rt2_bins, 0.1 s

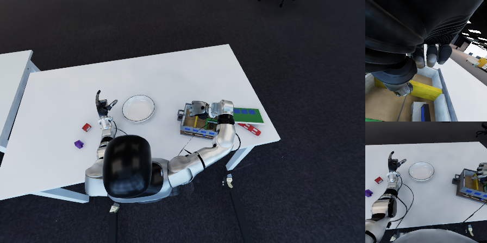R 299 -250 99, 25 -7 -97, -34 -94 -2, 27, tips -12 -77 133, -12 -117 132, 0 -81 80, 14 -82 76, 29 -85 72. L 466 183 118, 73 -65 24, 65 76 9, 88, tips -18 37 135, -21 148 127, 0 80 79, 14 84 74, 31 84 74. Camera -142 -125 831, 50 -6 -87, -14 -99 0

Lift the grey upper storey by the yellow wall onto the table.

0 128 128 126 128 128 128 169 128 128 128 128 128 128 128 128 128 128 128 128 128 128 128 128 128 128 128 128 128 0 128 128 128 128 128 128 128 128 128 128 128 128 128 128 128
